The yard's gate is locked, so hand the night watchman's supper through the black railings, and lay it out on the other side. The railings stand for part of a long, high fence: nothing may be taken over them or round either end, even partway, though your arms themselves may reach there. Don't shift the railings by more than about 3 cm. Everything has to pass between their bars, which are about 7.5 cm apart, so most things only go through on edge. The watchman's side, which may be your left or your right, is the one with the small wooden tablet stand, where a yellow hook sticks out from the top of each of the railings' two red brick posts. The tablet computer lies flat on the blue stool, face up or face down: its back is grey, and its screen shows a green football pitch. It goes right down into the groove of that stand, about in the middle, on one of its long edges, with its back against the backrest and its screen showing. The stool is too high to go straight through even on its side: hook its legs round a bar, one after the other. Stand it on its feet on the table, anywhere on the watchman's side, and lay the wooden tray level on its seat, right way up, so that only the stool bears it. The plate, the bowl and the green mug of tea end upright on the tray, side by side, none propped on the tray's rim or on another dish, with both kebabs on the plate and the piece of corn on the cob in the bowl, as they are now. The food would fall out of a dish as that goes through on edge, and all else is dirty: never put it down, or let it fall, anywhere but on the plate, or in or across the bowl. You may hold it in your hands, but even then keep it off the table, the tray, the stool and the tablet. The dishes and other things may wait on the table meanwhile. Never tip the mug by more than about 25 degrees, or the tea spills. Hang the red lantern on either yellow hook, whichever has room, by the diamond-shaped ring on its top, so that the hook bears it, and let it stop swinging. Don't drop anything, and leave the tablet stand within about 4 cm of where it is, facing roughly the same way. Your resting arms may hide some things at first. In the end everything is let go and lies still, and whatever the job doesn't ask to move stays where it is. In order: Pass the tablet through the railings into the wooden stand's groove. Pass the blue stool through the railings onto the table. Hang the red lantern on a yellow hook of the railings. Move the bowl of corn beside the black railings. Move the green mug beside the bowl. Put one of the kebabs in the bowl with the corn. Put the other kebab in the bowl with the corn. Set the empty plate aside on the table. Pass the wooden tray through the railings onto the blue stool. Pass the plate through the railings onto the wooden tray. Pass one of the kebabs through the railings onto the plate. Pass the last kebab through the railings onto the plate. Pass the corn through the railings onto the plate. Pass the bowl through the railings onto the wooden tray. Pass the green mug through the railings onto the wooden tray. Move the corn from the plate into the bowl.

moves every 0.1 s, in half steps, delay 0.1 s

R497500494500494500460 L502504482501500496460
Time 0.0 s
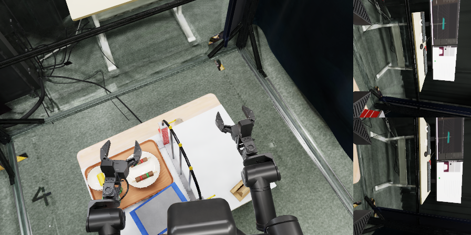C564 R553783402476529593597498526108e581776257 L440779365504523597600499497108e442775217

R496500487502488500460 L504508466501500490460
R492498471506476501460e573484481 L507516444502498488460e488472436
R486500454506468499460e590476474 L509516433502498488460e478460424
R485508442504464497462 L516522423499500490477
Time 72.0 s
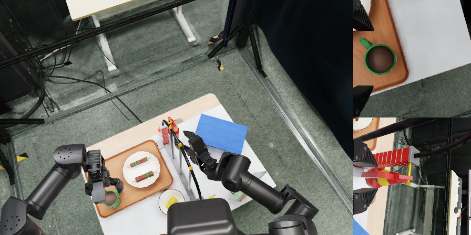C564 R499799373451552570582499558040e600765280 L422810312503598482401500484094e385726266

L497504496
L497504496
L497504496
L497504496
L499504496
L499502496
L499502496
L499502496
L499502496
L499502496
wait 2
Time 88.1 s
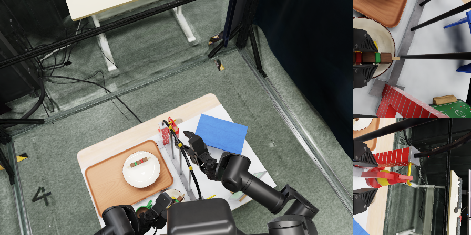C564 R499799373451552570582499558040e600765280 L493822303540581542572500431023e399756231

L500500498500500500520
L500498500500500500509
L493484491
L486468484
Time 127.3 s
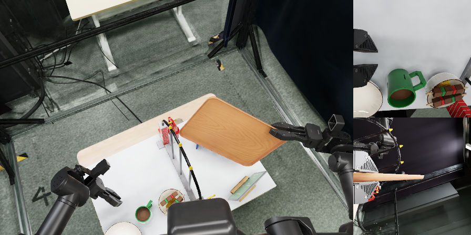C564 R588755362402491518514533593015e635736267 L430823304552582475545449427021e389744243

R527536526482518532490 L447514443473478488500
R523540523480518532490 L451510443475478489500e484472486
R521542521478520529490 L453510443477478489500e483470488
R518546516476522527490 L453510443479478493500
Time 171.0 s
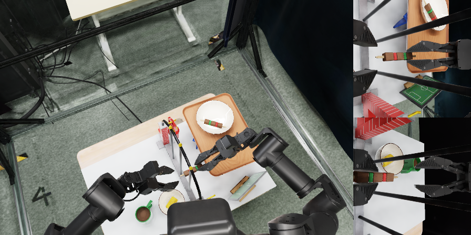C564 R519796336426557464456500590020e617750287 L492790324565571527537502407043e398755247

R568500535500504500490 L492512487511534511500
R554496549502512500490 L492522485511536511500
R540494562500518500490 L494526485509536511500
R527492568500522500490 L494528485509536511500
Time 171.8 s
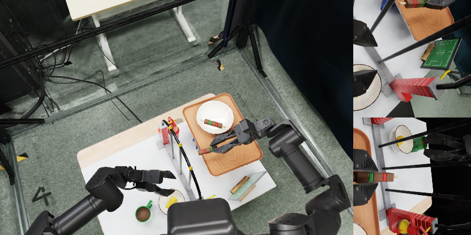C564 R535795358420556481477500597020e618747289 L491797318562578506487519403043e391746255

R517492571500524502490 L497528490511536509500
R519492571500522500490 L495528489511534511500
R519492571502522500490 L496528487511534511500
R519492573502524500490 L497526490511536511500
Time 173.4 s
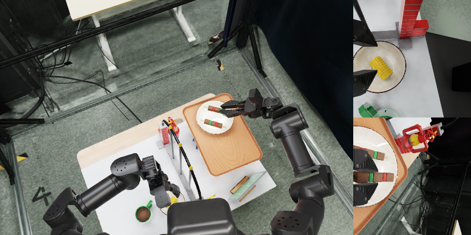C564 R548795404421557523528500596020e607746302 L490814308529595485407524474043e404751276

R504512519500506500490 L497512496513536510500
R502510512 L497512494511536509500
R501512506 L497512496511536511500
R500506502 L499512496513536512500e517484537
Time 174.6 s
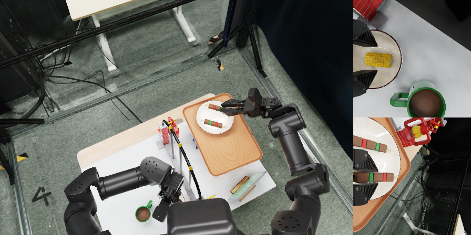C564 R548798408422557525531500595020e605746304 L490821305501600498413502550043e417747293

L498512500504510503500
L498508502e501488510
Le499488510
L497498504
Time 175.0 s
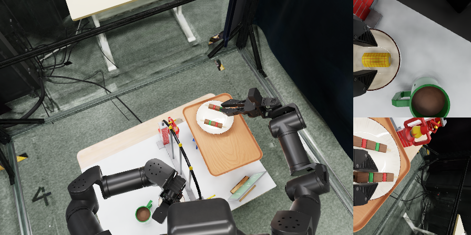C564 R548798407422557525531500595020e605746304 L490823304500600500417500555043e418746294

hold
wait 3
R500510500 L498514502
R500522500 L496530501
R500530500 L497542496498498502500
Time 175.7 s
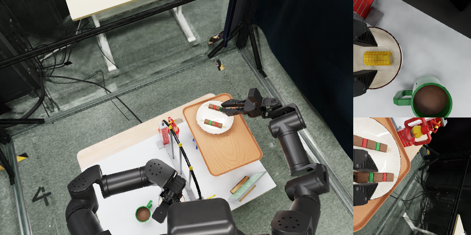C564 R549799408422557525531499595020e604747304 L489824305499600501417499555043e419746294

R500528498 L499544494
R500516498500500498517 L501534496
R500506500500500498517 L501524496
R500502500500500500515 L501518496
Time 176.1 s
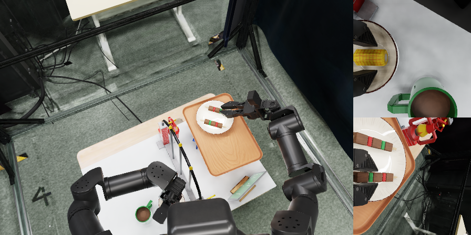C564 R549803407422557525530499595025e603747304 L489831305499600500416499554043e420748293

R502504498500500500507 L501518494
R515492494 L501512496500498500460
R528482490 L501506496500498500460
R541470483499498496532 L500502498500500500466
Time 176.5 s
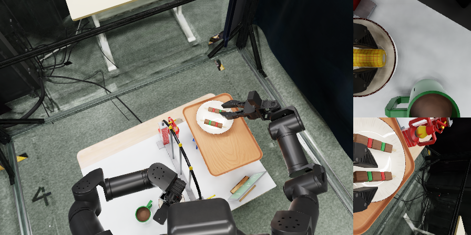C564 R550802407422557525530499595035e604747303 L489834305499600500416499554033e420749293

R540462473499496494532 L498502498500500500470
R507464463499490490525 L498502498500500500470
R476474454498484486509 L498502498498500500470
R452480449498480484500 L498484498
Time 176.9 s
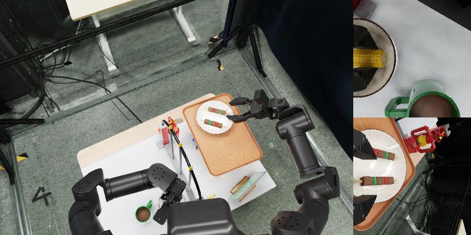C564 R553795401424561521525498597066e612745300 L489834305499600501416499554031e420749293

R452482451500482484500 L498466498
R452480451500482484500 L499448506503496496490
R452480451500482482500 L501438510503494494490
R452480453500482482500 L499436524502484486490
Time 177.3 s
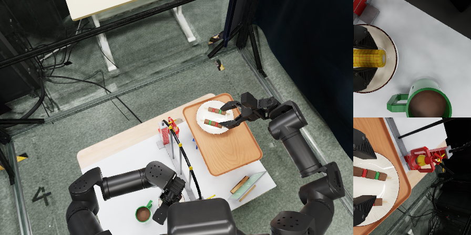C564 R543791391429570511512497599066e614743299 L489826304500600499415500553031e417747293

R450478453500482482500 L499436540501474478490
R452478453500482482500 L493444554499468476490
R452476453500480482500 L494450558499468476490
R454478454502480482500 L494454562501468476490
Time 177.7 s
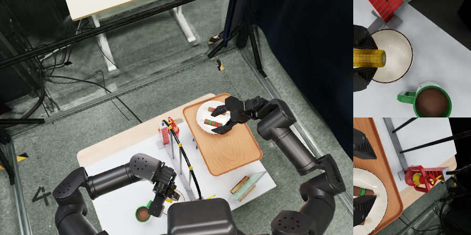C564 R534787381438579502499496600066e614740302 L489815311515599500408514537031e409742290

R450476453502480482500 L494456564501468476490
R450476451503480480500 L494456562499468474490
R452474453503480480500 L492456561499468474490
R455476456502480482500 L488456559499468476490
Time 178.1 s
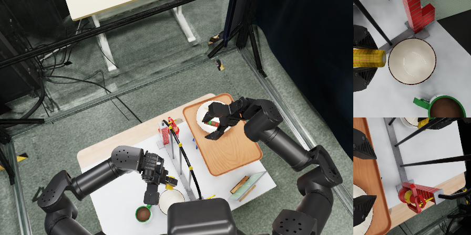C564 R525783372450586495484496599066e610737307 L488805323532594505406531516031e401738285

R459478460502482484500 L491456555497468475490
R462480465504484484500 L489456551497470475490
R464480467504484484500 L490456547499472476490
R468484470502484486500 L488454545499472476490
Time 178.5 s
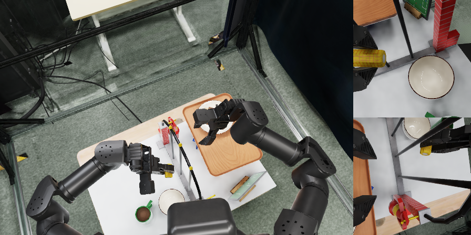C564 R518779364461592491472497596066e605733313 L487796334547587512412548496031e396735280

R471486474502486488500 L489454539499472478490
R482492486503492492500 L493470523500482486490
R485494488503494494500e494472515 L496474516500486486490
R489496489501496494500e494468515 L498474516498484486490
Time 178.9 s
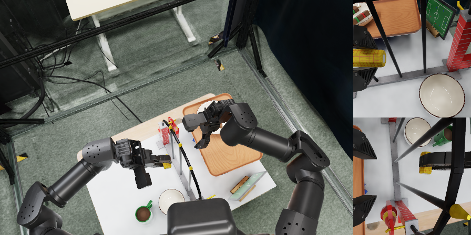C564 R513776359468594490464498593066e601729317 L486788341556580520421559483031e392733276

R493494493501496492500 L494474517500484488490
R495496495501496494500 L498480512499488490490
R491500493 L499484508499490492490
R493500495501496496500 L501486508501492492490
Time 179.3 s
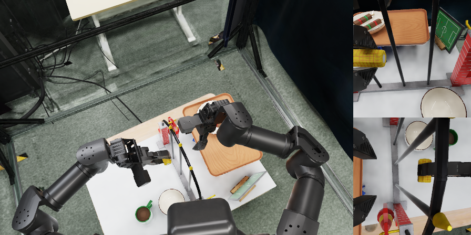C564 R511775357472595489461499592066e599725320 L485783344561576525429565475031e390732273

R491500493501496496500e494476511 L501486506501492492490
R493500493503496496500e494472511 L499488506499492492490
R500498500 L499492504499496496490
R500504500501498496500 L501496504500496498490
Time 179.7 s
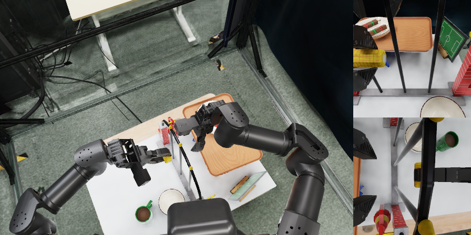C564 R509775356475596489458499591066e598722321 L486781345563572528434569472031e389731271

R496508497499498496500 L505496507501494496490
R497506496 L506496503
hold
hold
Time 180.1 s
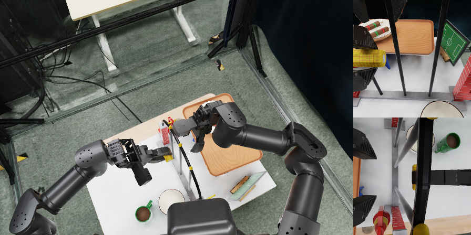C564 R509776355477597488457500590066e597722322 L487780346564571530436570470031e389732271

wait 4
R500500502 L515498508
L530498514
L549498523
L557500528
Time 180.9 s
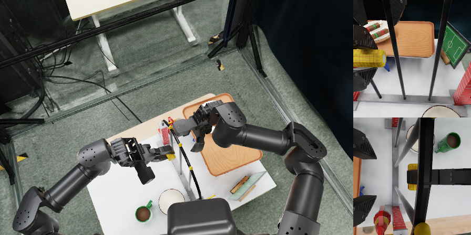C564 R509776355477597488457500590066e597721322 L491780348564571530436570470031e391733273

L563500528
Re501484504 L557500526
Re503482504 L538500517
R504500503 L530500516
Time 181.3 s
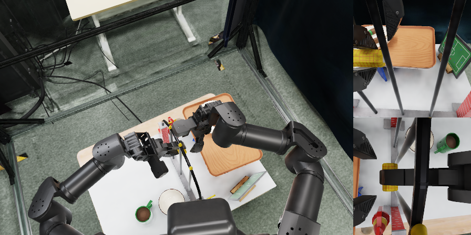C564 R508776355477596488457501590066e597720322 L502780352564571530436571470031e398738281

R504500503 L528500516
L523500511
R496508499 L507500505
R492514497
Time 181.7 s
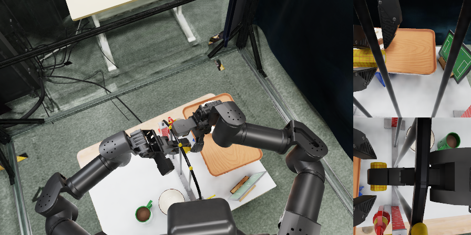C564 R508776355477597489457500590066e597719322 L506779355564571530436571470031e402739285

R491514493
R493514495
R493514495
R493514495
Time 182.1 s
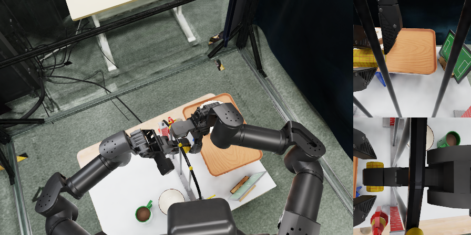C564 R507778355477597489457500590066e596720322 L506779355564571530436570470031e402739285

R493512495
R493512495
R494508497500500500460
R498504498500500500460
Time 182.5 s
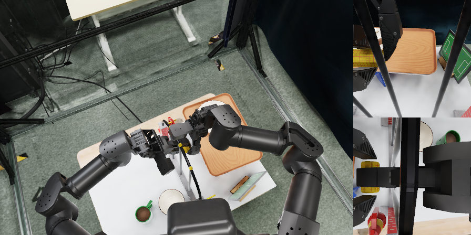C564 R505780354477597489457500590063e595721323 L506779355564571530436570470031e402739285

R500502500500500500460
R500502500500500500460
R500502500500500500460
R500502500500500500460
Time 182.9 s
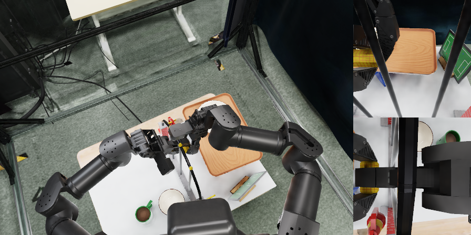C564 R505780354477597489457500590055e595722323 L506780355564571530436570470031e402739285

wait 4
L500500500500500500514
L500498500500500500514
L500498500500500500513
L500498500500500500506
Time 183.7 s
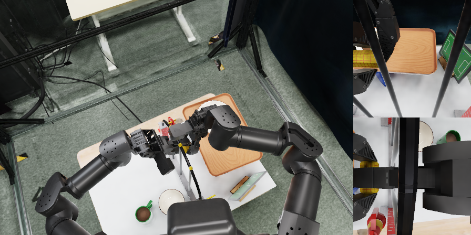C564 R505781354477597489457500590055e595722323 L506780355564571530436570470040e402739285

L489486494
L477474489
L469470488
L471470488
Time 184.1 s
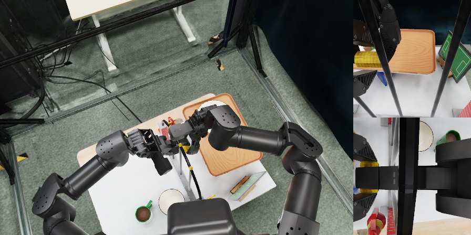C564 R505781354477597488457500590055e595722322 L504776354564571530436570469043e400738284

R517498508 L477482489498496500485
R534498517 L483492492494490499485
R552504535508498499490 L484512484488478498488
R556510548516492502490 L481524477484472498495
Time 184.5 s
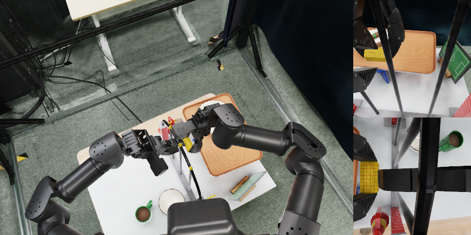C564 R509780356477597490456499590055e598721321 L499773352562572532438570464032e396736280

R553518555520486503490 L480538467480470497500
R551522557520484501490 L480544469480468497500
R547524559520482499490 L478550465480468497500
R545526560519480496490 L477554463478468497500
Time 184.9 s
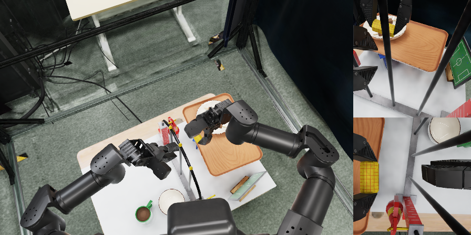C564 R518783367475597501446485583055e606721318 L495780348556575536451565442029e393738273

R544526562517476494490 L475558458476468497500
R544524562515474490490 L475560456474470497500
R546520565516472486490 L474560454474472497500
R540518562514472484490 L471558456474472495500
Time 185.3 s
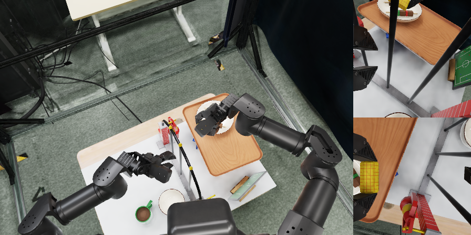C564 R526788379479597509430479569055e608720317 L490791341549579535468554422029e391740267

R537516557513472479490 L470554456473472492500
R537516553513472478490 L469554458473472492500e495512461
R534514549511476477490 L469548460473472490500e493510459
R532514545509478479490 L473546456471474488500
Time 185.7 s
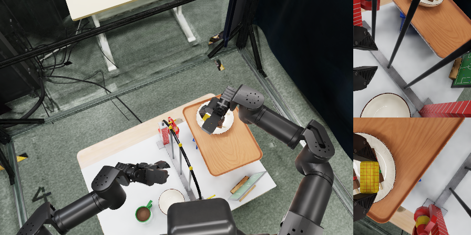C564 R533791390491598515415484551055e602717320 L484801333548583529488539409029e390741260

R527512538509480479490 L471540462473474488500
R528512536509484479490 L470536464476474487500
R520514529508486483490 L470532466476472485500
R519514523506488485490 L474528466476472485500
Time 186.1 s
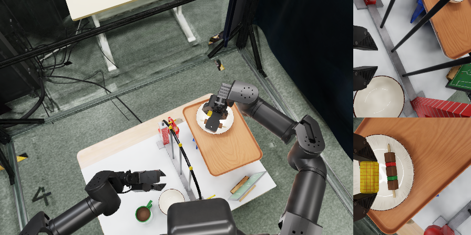C564 R539794398502598521408494538055e596715324 L480808325552582523509521403029e388741253

R513510512503492492490 L483518480485484492500
R507508509503496494490 L484514482485486492500
R509512509503496494490 L487514478481480487500
R503510504503496496490 L484514484487484492500
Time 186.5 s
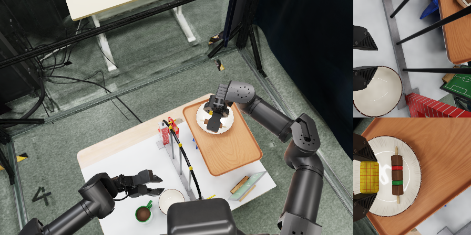C564 R541797400507597524405499533055e593715325 L477812320556580519524507403029e386739248

R504508503 L490512485489486491500
R502508502500498498490 L494510485487482488500
R504512503 L490514485487482492500
R502508500 L496512487487484492500
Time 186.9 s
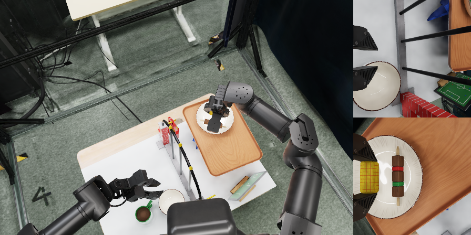C564 R542798401508597525405500531055e593715325 L476813317560577519535496407029e385738244

R502504498 L499512490487484490500
L501514494491488495500
L504512497494494497500
L504506499
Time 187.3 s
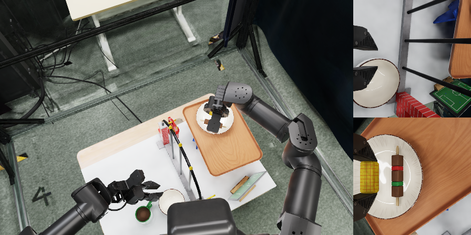C564 R542799401508597525405500531055e592715325 L476815316562576519543487411029e385738243

L500504500
L500504498
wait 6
R500512500500502498490 L508510501
R502522500499504496490 L516518504
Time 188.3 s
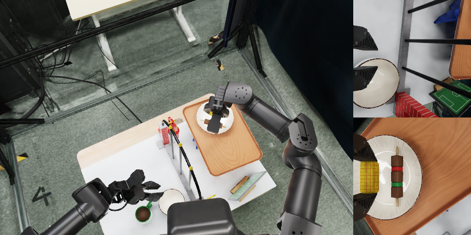C564 R542799401509597525405501531055e592716325 L477817316563576519544486411029e386740243

R498530498499504494490 L522524505
R498530500499504494490 L521528507
R498530498499504496490 L523530507
R498530500499504496490 L523530507
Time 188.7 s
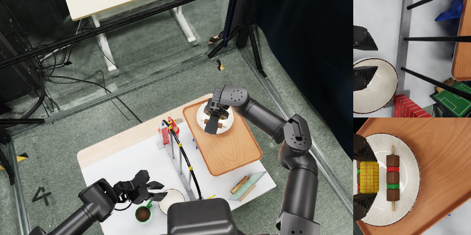C564 R543805401513596524406505534055e589718325 L481822317563576519544486411029e390745244

R496518499498502498514 L521524507
R494506499500500500512 L517522506
R496498501500500502511 L509512505500500500471
R496496499500500500505 L504504501500500500471
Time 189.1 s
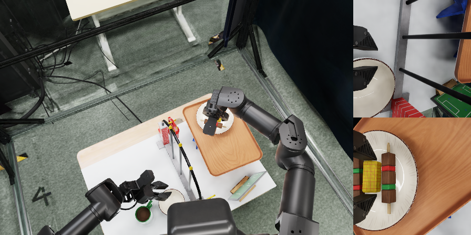C564 R543808401515596523407506535064e587719326 L485826318563576519544486411025e393750245

R494478497 L500500502500500500479
R491460493 L500500502500500500493
R489446491501504506462 L500498502500500500493
R488442484503506510462 L500498502500500500493
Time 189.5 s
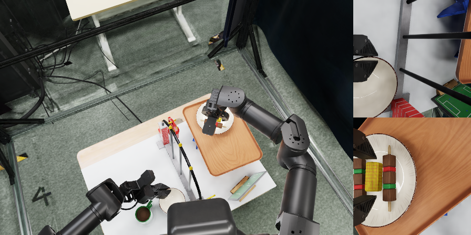C564 R542803399515596522407507535063e590718325 L485827318563576519544486411008e393751245

R484452472503512521469 L500478502502498500493
R479464461504518529486 L500460502504498499493
R478480453504522533500 L499444506518494498493
R475488448504522533500 L497442510528490500493
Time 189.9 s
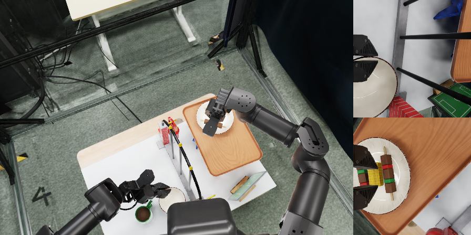C564 R539795393503597524411491545029e601717321 L485822319562575522546489412008e392749244

R473490448504520533500 L501444504533490498493
R472492450504520533500 L501448508535488496493
R472492452504522535500e551528452 L499454508534488498493
R472494452504522535500e545530451 L497458510536488499493
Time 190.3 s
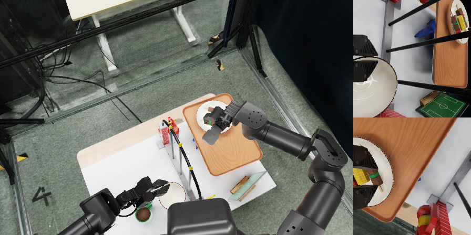C564 R533792384484594529424469558029e614721312 L484812322559566545554510416008e387741237

R472496452504520535500 L498458512536488499493
R472496452502520533500 L496462512534488498493
R474494454502522533500 L494460515534488498493
R471494456502520533500 L492460513534488498493
